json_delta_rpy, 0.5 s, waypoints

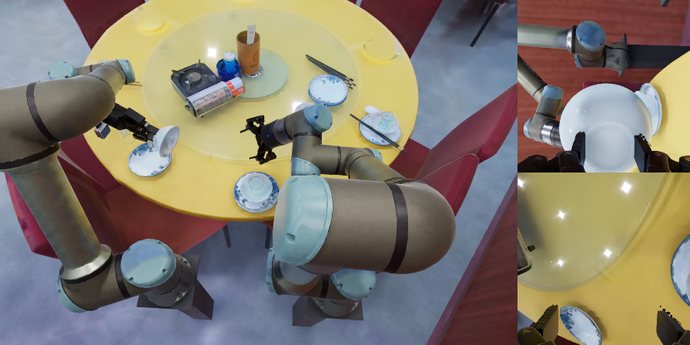R 414 38 165, 22 63 -74, -77 -35 -53, 87. L 409 332 202, -38 -92 -13, 5 12 -99, 47. Camera -181 -21 979, 52 2 -86, 5 -100 1

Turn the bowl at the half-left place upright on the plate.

{"right": {"position": {"x": -14.9, "y": 144.8, "z": 74.8}, "rotation": {"roll": 2.6, "pitch": -28.6, "yaw": 14.4}, "grip": 1.00}, "left": {"position": {"x": 0.2, "y": 0.0, "z": -0.1}, "rotation": {"roll": 0.0, "pitch": -0.1, "yaw": 0.0}, "grip": 0.09}}
